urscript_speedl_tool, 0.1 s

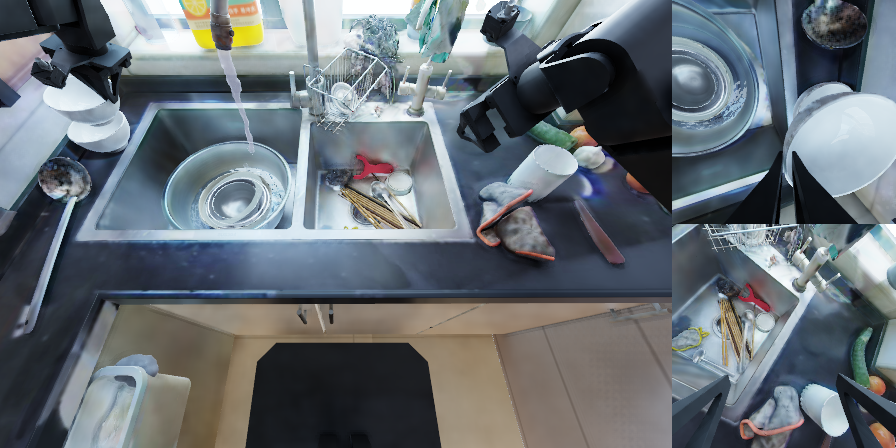R 237 253 343, -5 79 61, 79 -34 51, 99. L -444 310 468, -29 96 -3, -95 -29 11, 8. Base. Camera 655, 0 87 50, 100 0 0

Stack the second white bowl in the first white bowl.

speedl(in_tool([0.000, 0.000, 0.000, 0.00, 0.00, 0.00]), a=5) # right
rq_move(2) # right
speedl(in_tool([0.004, 0.033, 0.028, -0.02, 0.03, -0.07]), a=5) # left
rq_move(255) # left
set_base([0.000, 0.000, 0.00])
